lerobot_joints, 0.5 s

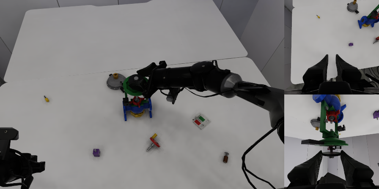R joints 23 114 -80 82 31 79, 444 13 197, 45 75 -49, -86 51 -1, 51. L joints 10 51 -33 -12 45 23, 219 318 174, 50 -5 -87, -10 -100 0, 20. Camera 14 44 688, 60 -6 -80, -10 -99 0
{"right_j1.pos": 23.3, "right_j2.pos": 113.7, "right_j3.pos": -80.0, "right_j4.pos": 82.4, "right_j5.pos": 31.0, "right_j6.pos": 78.6, "right_grip.pos": 51, "left_j1.pos": 9.9, "left_j2.pos": 51.5, "left_j3.pos": -32.6, "left_j4.pos": -12.1, "left_j5.pos": 45.2, "left_j6.pos": 23.4, "left_grip.pos": 20}

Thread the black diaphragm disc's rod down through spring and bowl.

{"right_j1.pos": 23.2, "right_j2.pos": 114.5, "right_j3.pos": -79.4, "right_j4.pos": 84.7, "right_j5.pos": 31.1, "right_j6.pos": 76.0, "right_grip.pos": 11, "left_j1.pos": 9.9, "left_j2.pos": 51.5, "left_j3.pos": -32.6, "left_j4.pos": -12.1, "left_j5.pos": 45.2, "left_j6.pos": 23.4, "left_grip.pos": 20}
